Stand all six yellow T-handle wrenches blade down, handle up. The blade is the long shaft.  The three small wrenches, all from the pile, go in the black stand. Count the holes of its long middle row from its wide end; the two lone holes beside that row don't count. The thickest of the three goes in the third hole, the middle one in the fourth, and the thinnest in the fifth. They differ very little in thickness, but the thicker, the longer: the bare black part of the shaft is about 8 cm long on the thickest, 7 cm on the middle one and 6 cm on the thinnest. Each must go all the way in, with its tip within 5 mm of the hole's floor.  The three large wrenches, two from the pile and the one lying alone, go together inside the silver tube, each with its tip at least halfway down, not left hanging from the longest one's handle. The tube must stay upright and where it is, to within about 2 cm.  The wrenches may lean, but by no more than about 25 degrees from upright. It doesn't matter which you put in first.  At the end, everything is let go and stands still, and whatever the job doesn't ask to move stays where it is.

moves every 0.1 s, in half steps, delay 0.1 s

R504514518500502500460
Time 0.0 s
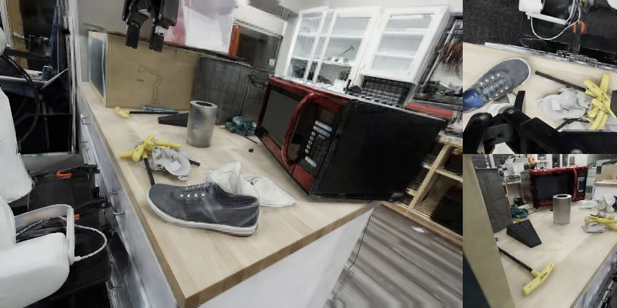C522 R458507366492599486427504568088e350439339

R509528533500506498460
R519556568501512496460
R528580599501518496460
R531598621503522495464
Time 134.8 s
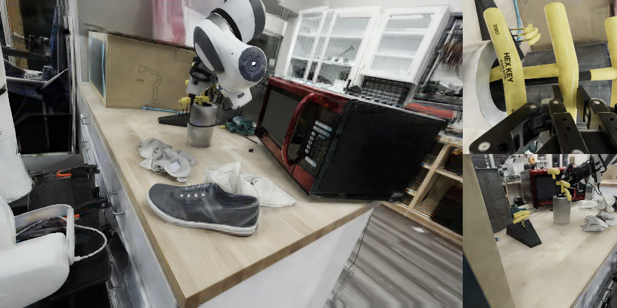C522 R487525459470528591508405532027e409439379

hold
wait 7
R503498481
R509494464
R516488439500500500540
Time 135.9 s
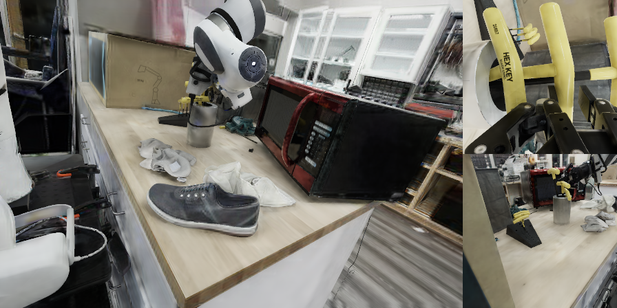C522 R487524458470527591509405531029e409439378

R522484422498500500540
R527474405498500500540
R532466399498498498540
R531466405496498499539
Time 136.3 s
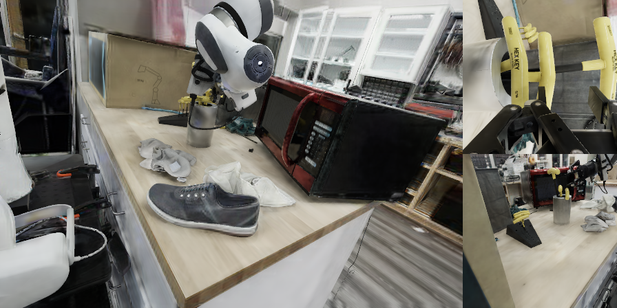C522 R491521446471526592509405529058e409439375

R529474415496498499530
R520484439494498501522
R514494458494496501514
R507502479492496501505
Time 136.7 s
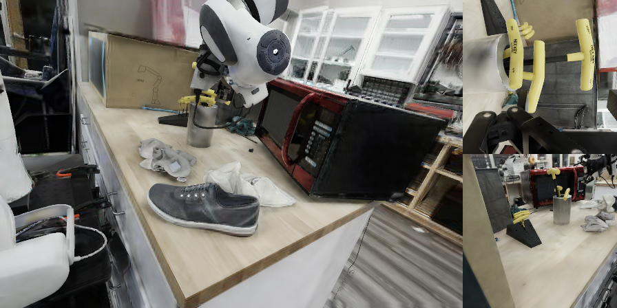C522 R494515434472525593509405528088e410438372

R505508489492496501500
R503512495492496501500
R502514498494496501500
R502514498494498501500
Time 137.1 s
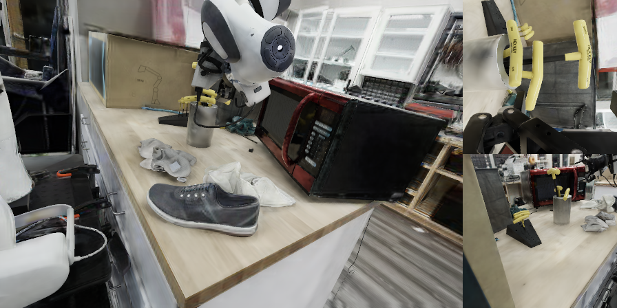C522 R494515433471525592509405529088e410438371

R504514497494498501500
R504512497494498501500
R506512499
R506510499
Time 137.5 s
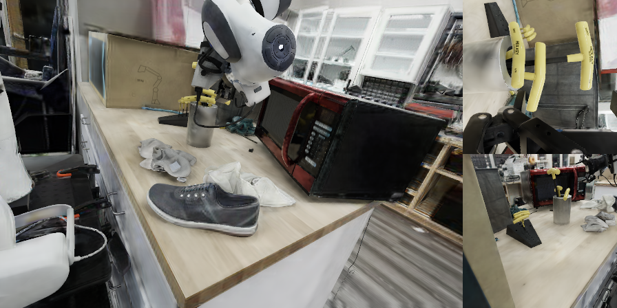C522 R494515433470527592509405531088e410439371

R504506499
R502504500
hold
hold
